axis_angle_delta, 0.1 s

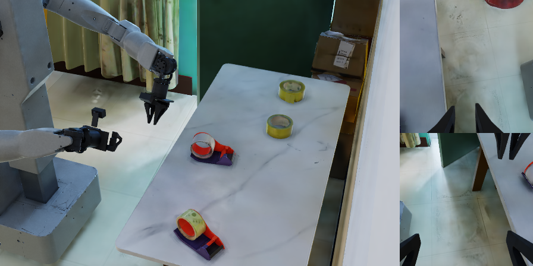R 560 -235 161, 12 83 -54, 99 -10 8, 89. L 657 -81 153, -5 -53 -84, -99 10 0, 20. Base. Head 0 54. Camera 1415 -1585 1408, -28 74 -62, 93 36 0

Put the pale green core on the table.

right position: 0.0 0.0 0.0; rotation: 0.93 -0.16 0.35 0.1
left position: 0.0 0.0 0.0; gripper: 2.1
base: 1.0 -0.2 -0.3
